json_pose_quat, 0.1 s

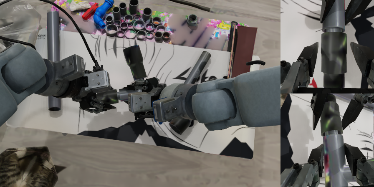R 506 0 79, 45 53 -71, 87 -8 49, 33. L 509 40 71, -3 -55 -84, -100 6 -1, 50. Camera 171 41 1043, 32 -7 -94, -22 -97 0
{"right": {"position": [0.506, 0.000, 0.079], "rotation": [0.018, -0.632, -0.677, -0.378], "gripper": 0.033}, "left": {"position": [0.509, 0.040, 0.071], "rotation": [0.207, 0.655, -0.699, 0.198], "gripper": 0.050}}

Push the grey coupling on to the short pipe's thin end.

{"right": {"position": [0.507, 0.002, 0.074], "rotation": [0.032, -0.639, -0.676, -0.366], "gripper": 0.000}, "left": {"position": [0.509, 0.045, 0.080], "rotation": [0.206, 0.655, -0.699, 0.199]}}
